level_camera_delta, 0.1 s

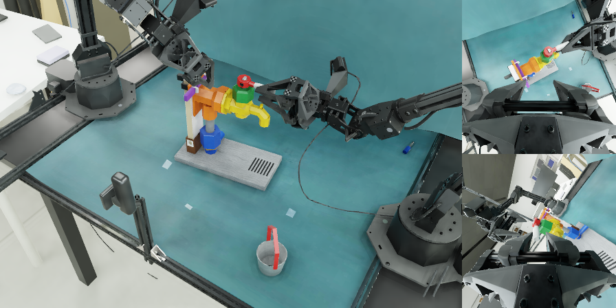R 74 552 777, -87 -3 50, 21 88 42, 32. L -68 498 767, 46 83 32, 59 -1 -81, 68. Camera 796, 0 69 73, 100 0 0

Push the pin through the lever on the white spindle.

R500494501501500502502 L500500500500500500499
